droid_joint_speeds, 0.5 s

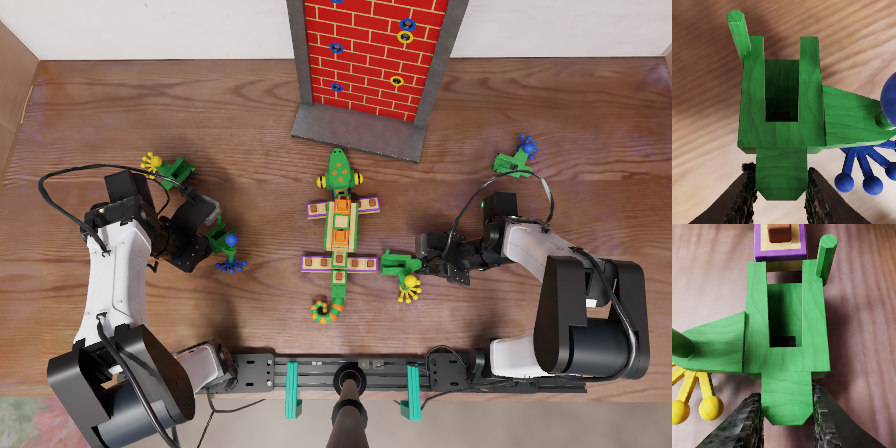R joints -4 91 35 -36 -47 -95, 210 -146 33, 2 71 -70, 100 -3 -1, 22. L joints 20 77 51 -60 16 51, 228 290 97, 16 -21 -96, -52 -85 10, 21. Camera 0 21 873, 34 1 -94, 0 -100 -1

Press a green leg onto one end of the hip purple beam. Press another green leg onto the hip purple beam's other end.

[0.00, -0.01, 0.00, -0.01, 0.03, 0.00, 0.89, -0.05, 0.15, 0.00, -0.08, 0.28, 0.67, 0.89]
